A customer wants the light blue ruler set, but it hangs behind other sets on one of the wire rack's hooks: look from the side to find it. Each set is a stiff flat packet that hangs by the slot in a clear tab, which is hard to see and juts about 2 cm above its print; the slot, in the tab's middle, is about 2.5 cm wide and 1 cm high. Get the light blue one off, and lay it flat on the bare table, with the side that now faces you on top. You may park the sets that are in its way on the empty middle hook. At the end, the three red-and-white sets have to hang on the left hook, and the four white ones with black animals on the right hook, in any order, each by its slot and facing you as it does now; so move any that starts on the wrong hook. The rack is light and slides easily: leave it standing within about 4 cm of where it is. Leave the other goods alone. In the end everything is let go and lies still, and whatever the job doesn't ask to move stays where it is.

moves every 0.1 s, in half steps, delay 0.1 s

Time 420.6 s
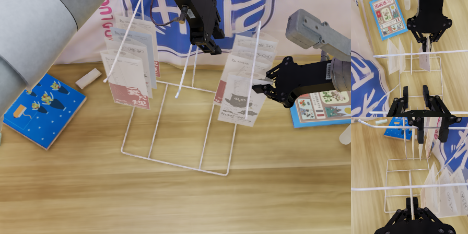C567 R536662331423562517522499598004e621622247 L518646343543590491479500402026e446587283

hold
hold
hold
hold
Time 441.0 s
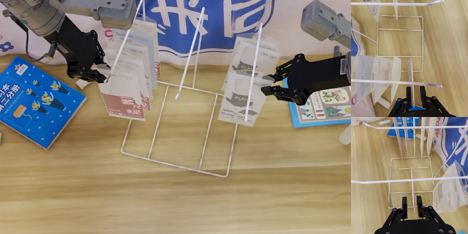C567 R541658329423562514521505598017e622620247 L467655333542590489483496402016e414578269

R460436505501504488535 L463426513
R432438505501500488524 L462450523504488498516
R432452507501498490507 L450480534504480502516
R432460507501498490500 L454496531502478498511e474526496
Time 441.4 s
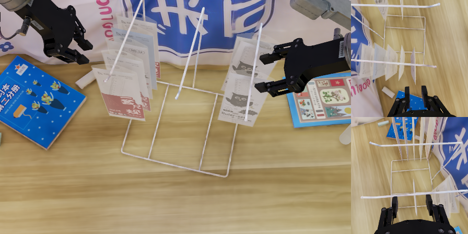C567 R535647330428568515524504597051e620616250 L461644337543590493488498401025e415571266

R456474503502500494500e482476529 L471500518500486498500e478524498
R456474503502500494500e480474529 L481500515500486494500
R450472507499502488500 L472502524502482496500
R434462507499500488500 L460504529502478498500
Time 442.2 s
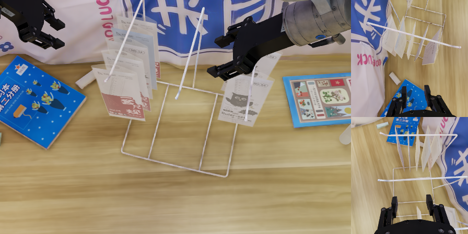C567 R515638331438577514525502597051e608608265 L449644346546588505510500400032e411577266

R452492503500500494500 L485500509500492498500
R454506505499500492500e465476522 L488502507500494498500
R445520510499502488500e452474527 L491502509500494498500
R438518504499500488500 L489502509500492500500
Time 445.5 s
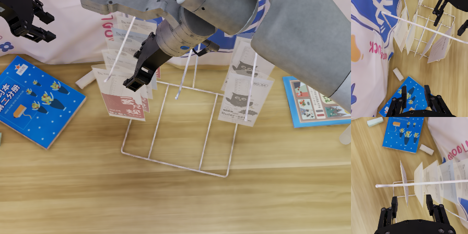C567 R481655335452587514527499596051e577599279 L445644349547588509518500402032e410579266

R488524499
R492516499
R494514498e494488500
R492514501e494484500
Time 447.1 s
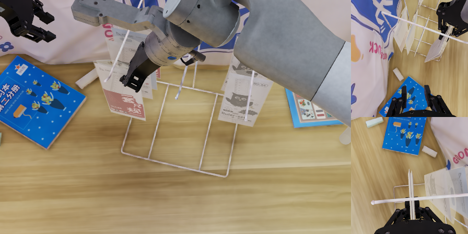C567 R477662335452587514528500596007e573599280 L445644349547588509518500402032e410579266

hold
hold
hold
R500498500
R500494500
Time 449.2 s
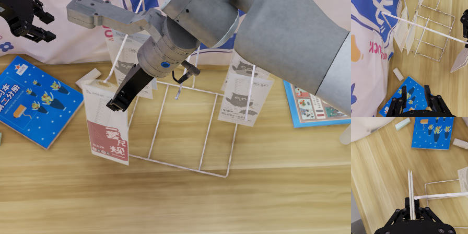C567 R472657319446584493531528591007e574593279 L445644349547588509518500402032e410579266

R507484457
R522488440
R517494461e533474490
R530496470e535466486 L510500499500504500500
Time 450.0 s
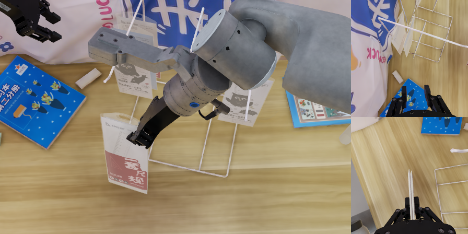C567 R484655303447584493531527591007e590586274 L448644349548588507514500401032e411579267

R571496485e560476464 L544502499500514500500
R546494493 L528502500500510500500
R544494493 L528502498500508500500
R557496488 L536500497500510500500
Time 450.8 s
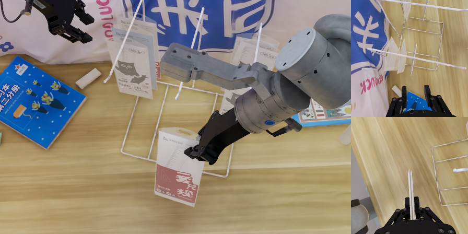C567 R507655297447584493531527591007e609583261 L462644349548588500500500400032e419578272

R569496487 L530526498
R542496493 L520518499
R544496493 L516520497
R559496486 L518530499
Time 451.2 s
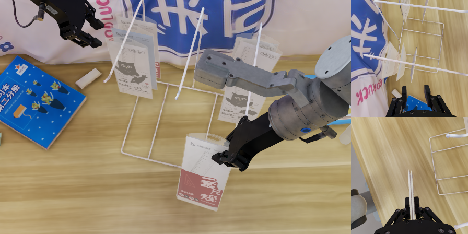C567 R517655295447584493531527591007e616583255 L465648349548588499498500400032e420579273

R569496485 L522536496
R542494493 L516522497
R542494493 L516522495e496518504
R557496486 L518530497e494520504
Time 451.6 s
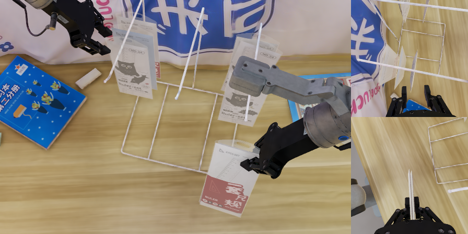C567 R528655292447584493531527591007e623584246 L468653348548588499498500400032e421580274

R569496487 L522536494
R542496493 L512524495
R542496495 L512518495
R557496490 L512518499
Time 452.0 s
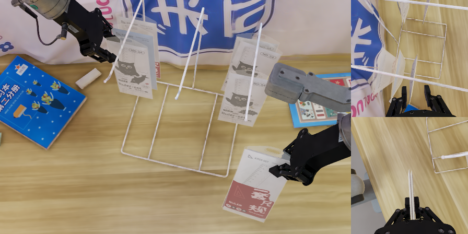C567 R540655289447585493531527591007e629586236 L471659347548587499498500400032e420583274

R562496494 L512520497
R538494497 L508512497
R530494506 L506506498500502500467
R533496510 L504502500500502500467
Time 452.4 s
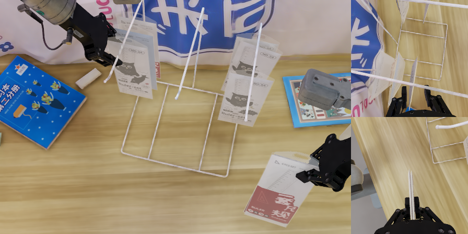C567 R550655288447584493531527591007e632588228 L473662347548588499498500400026e420584275

R533498512 L504502500500502500480
R527496510
R521496509
R510496505
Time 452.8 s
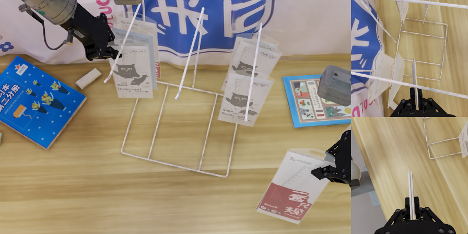C567 R556655289447584493531527591007e633589226 L473662347548588499497500400004e421584275

R510498505
R512498505
R515498507
R515498507
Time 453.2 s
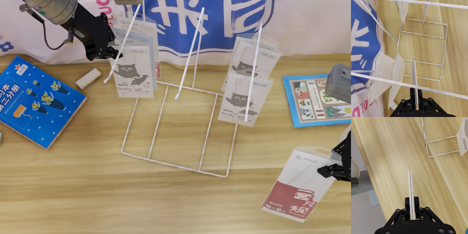C567 R559655290447584493531527591007e633589225 L473662347548588499497500400004e421585275

R513498507
R506496506
R502496504
hold
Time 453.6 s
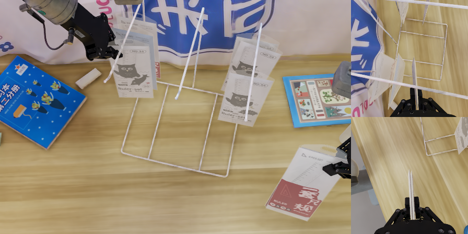C567 R561655290447584493531527591007e633590225 L473662347548588499497500400004e421585275

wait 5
L498498500
L496494500
L496494494
L493492490498498500496
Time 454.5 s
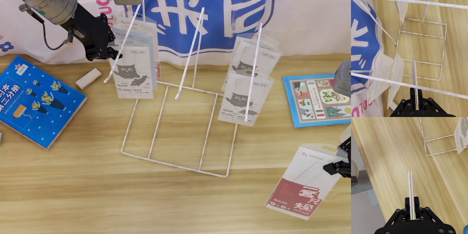C567 R561655291447584493531527591007e633590225 L473662347548588498497499400004e420584275

L488490473496502502496
L485490457494506502496
L480488443490508501496
L477488435490510501496
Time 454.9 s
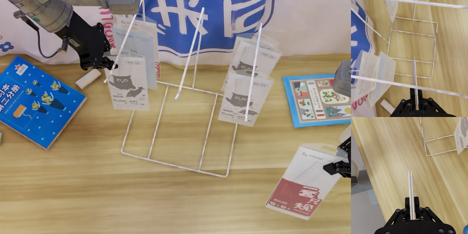C567 R561655291447584493531527591007e633590225 L471661339547588492493495400004e417582272

L485490461494506500496
L490490475496502500496
L490492469494502502496
L488492471490502503496
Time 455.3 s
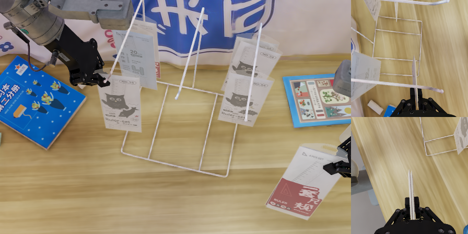C567 R561655291447584493531527591007e633590225 L468660330546588485489489401004e413580269

L490490477490500503496
L493488480492498503496
L493484480492500503496
L490480479
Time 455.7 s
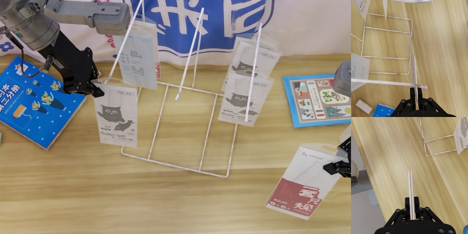C567 R561655291447584493531527591007e633590225 L466658324544587479488482402004e412579267

L490480479496498500496e481494483
L492480467e470494472
L499480456
L514484447
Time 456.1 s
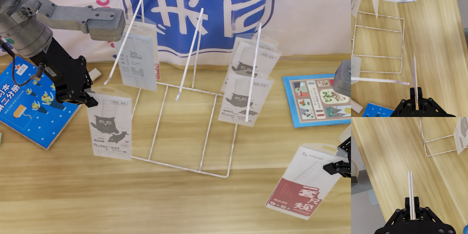C567 R561655291447584493531527591007e633590225 L465655318543587476489478403004e408577264

L528492442502502500496
L528496448
L542498465
L558498474502500498496e502504504
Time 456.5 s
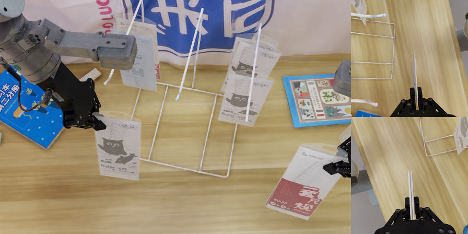C567 R561655291447584493531527591007e633590225 L470655307543587476488479403004e404576258

L568498475e511504513
L545498485
L545498487500504498496
L561500488
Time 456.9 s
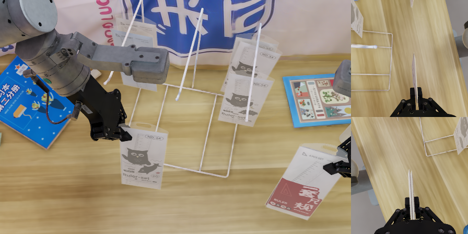C567 R561655291447584493531527591007e633590225 L480655303543587476488479403004e405576260

L571502483
L545500489
L545500489
L561500488500502500496
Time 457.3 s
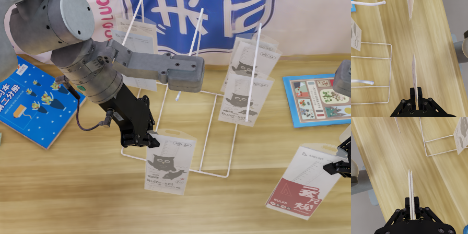C567 R561655291447584493531527591007e633590225 L493655300543587476487479403004e410575264

L571500481
L545500489
L546500493
L562500494500500498496
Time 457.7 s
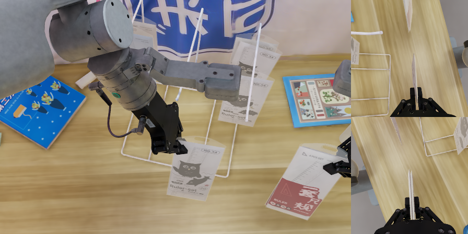C567 R561655291447584493531527591007e633590225 L504656297543587475485479403004e416575269

L568500491
L544500495
L533498508500502500496e521514517
L531498518e523516518
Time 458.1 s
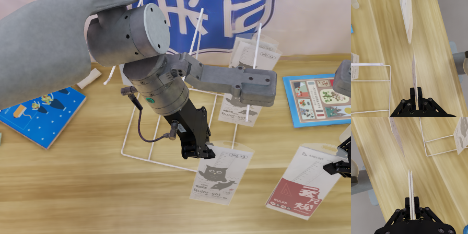C567 R561655291447584493531527591007e633590225 L515656296543586474484479404004e423576273

L533498516
L525498514
L521498511
L513498507
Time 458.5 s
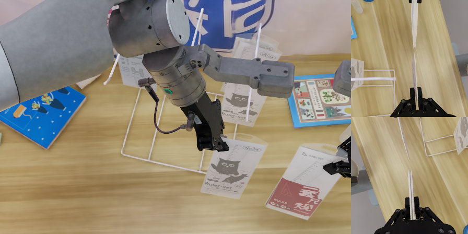C567 R561655291447584493531527591007e633590225 L520657299543586474484479404004e428578276

L507498510500500498496
L505498514
L505500516
L505500516
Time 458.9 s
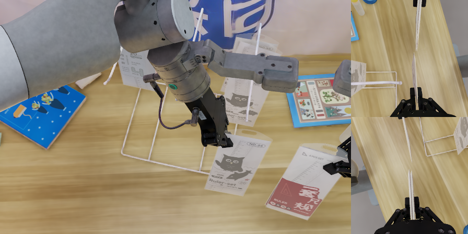C567 R561655291447584493531527591007e633590225 L522657301544586474483479404004e430579277

L505502514
L503502508
hold
hold
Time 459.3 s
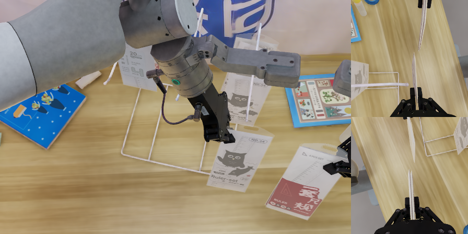C567 R561655291447584493531527591007e633590225 L523657302544586474483479404004e431579278

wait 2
L494496506
L489496511502498500496
L491500517
L499504520
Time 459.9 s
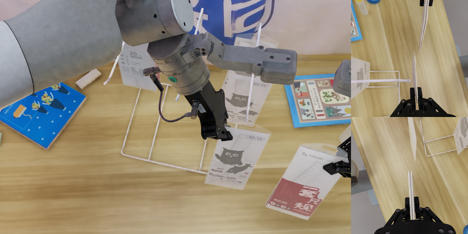C567 R561655291447584493531527591007e633590225 L522657304544586474484479404004e431579277

L505508520
L505512518504500500496
L503512518506500498496
L503512520506500498496
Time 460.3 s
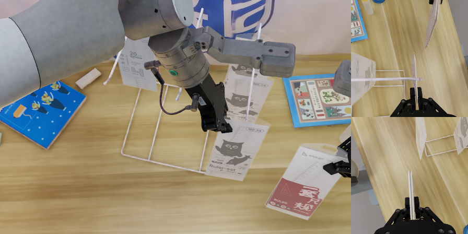C567 R561655291447584493531527591007e633590225 L522658308544586476484482403004e432580278

L503510520506498500496
L505508520506500500496
L506506522508500497496
L506504522508500497496
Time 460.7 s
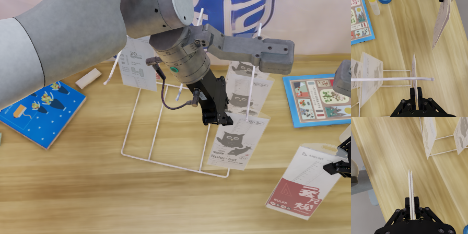C567 R561655291447584493531527591007e633590225 L523660312545587480484486402004e433581279

L506502528508502497496
L508502530508504497496
L506502524506504500496
L503502518504502500496
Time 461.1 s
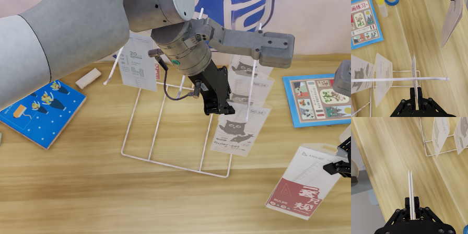C567 R561655291447584493531527591007e633590225 L524660318547587485482492402004e435582280

L503502512
L503502510502502500496
L503502512504504500496
L503502514e504512504
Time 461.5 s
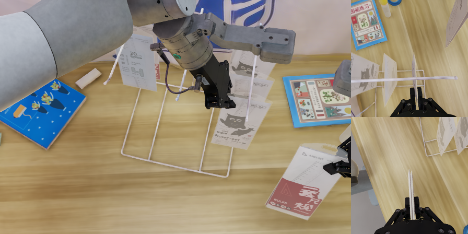C567 R561655291447584493531527591007e633590225 L525660321547587486480495402004e437582280

L503504514502502500496e504512504
L507500508
L504498502
hold
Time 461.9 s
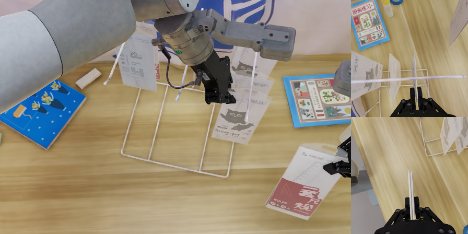C567 R561655291447584493531527591007e633590225 L525661323546588486479496402004e438584281

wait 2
L502500500502500498514
L502502500502500498513
L500504500500500500511
hold
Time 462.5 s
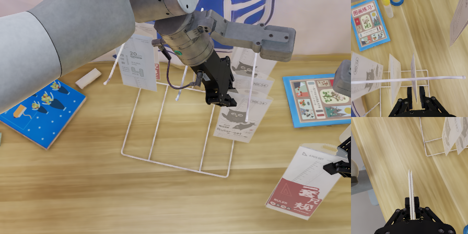C567 R561655291447584493531527591007e633590225 L525661323547587487479497402014e437584281

L494490502
L486478505
L477456510
L471442512
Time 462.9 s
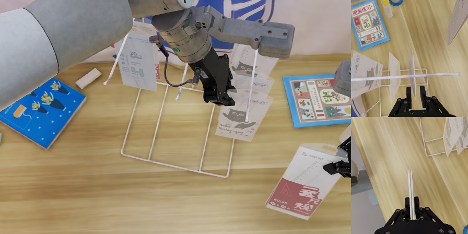C567 R561655291447584493531527591007e633590225 L524658323547587486478496402016e436582280

L463428517
L455422519
L448440528504494494519
L442462534503490488519
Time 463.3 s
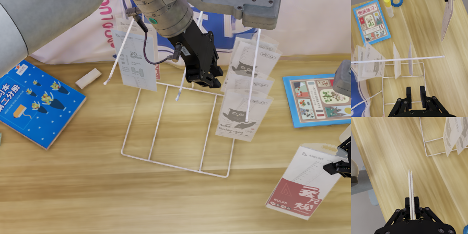C567 R561655291447584493531527591007e633590225 L516645326547587486479496402019e432577277

L440474532501490486513
L442476532501490486500
L440478534499488488500
L438480534499488488500
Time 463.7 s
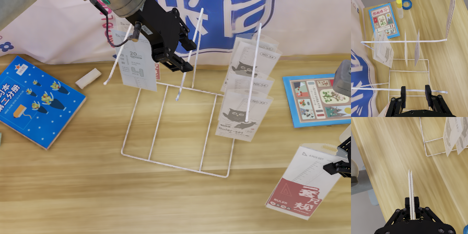C567 R561655291447584493531527591007e633590225 L504639332556582490485499401035e423578274

L463488521501494492500
L461494521501492490500
L450494528501492488500
L432494537499488486500
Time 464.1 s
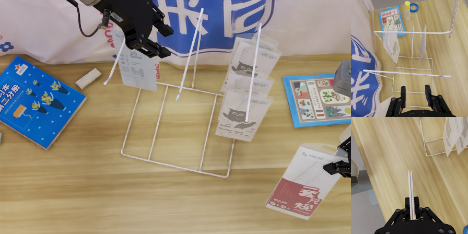C567 R561655291447584493531527591007e633590225 L494636337562578494491500400035e418580272

L438506536499488486500
L438520536501488486500
L440526532501488486500
L444534530499490488500
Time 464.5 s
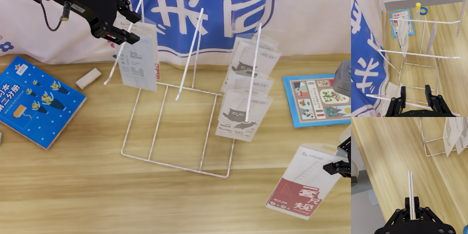C567 R561655291447584493531527591007e633590225 L482638345570571499498501400035e413585270

L448542528499490490500e494528502
L456542523499492490500
L467530516500494496500
L477526512500494496500
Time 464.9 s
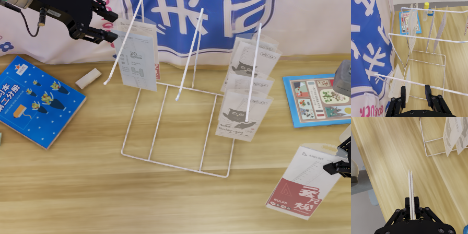C567 R561655291447584493531527591007e633590225 L472644350575566503504501400035e412591271

L479524512500496494500
L477524514500496494500
L483518511
L489514509500496498500
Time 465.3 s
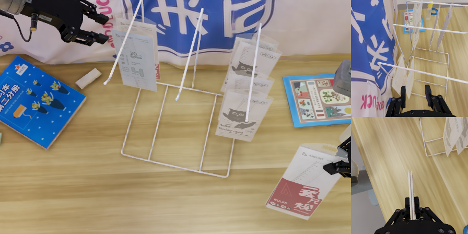C567 R561655291447584493531527591007e633590225 L467649352577564505506500400035e412594271

L494508504
L492508505
L490508507502498496500
L492510507
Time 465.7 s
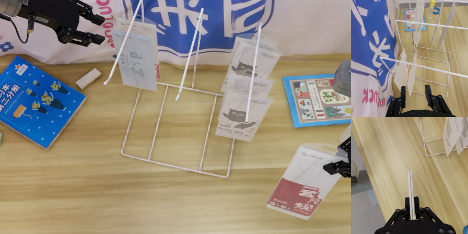C567 R561655291447584493531527591007e633590225 L466651353578563506508500400035e412596272

L490512505e506500504
L494508504500498498500e506498504
L494506502
hold
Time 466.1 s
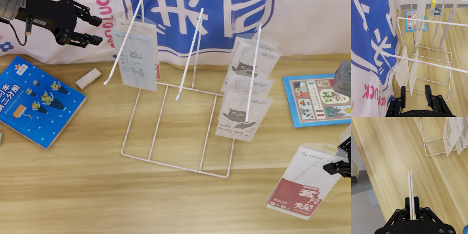C567 R561655291447584493531527591007e633590225 L464652354579561507508500400035e413597272

hold
hold
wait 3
L506508502
L514516503
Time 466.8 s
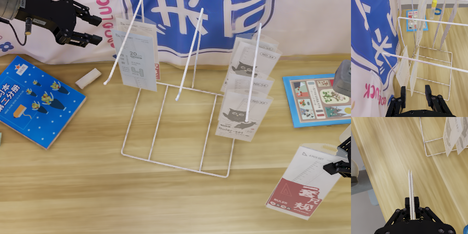C567 R561655291447584493531527591007e633590225 L464652354579561507509501400035e413597273

L528526500
L534528500
L526522498
L520518497
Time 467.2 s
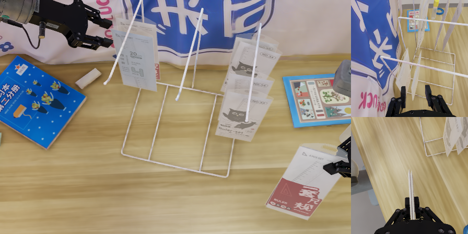C567 R561655291447584493531527591007e633590225 L469656355579561508509501400035e415598273

L520518497
L520518495
L516516495
L512514497
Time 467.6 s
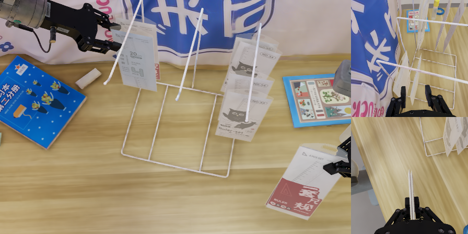C567 R561655291447584493531527591007e633590225 L473659355579561508509501400035e415599274

L512514497
L512514495
L512514495
L510512495
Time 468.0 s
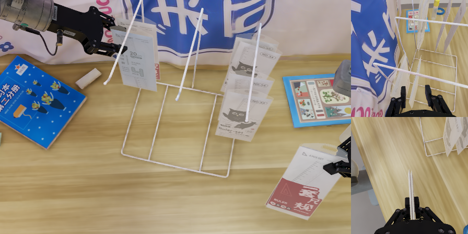C567 R561655291447584493531527591007e633590225 L475661354579561508509501400035e416599274

L506508498498500500465
L502506498498500500465
L502504498498500500477
hold
